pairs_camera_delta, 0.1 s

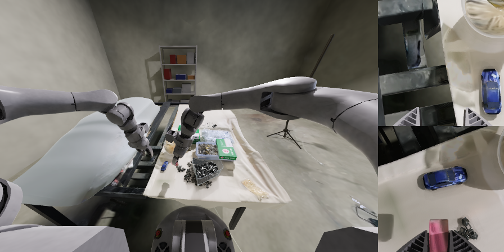R -82 220 645, -28 75 59, 43 -45 78, 20. L -264 184 674, 5 71 70, 98 11 -18, 45. Base. Camera 621, 0 -87 -50

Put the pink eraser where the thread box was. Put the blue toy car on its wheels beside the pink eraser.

R: position x=-19 y=+26 z=+12 rotation rx=+0.0 ry=-0.4 rz=-0.2 grip=-20 | L: position x=-1 y=+0 z=+0 grip=+1 | base forward=+0 left=+0 turn_left=+0.0
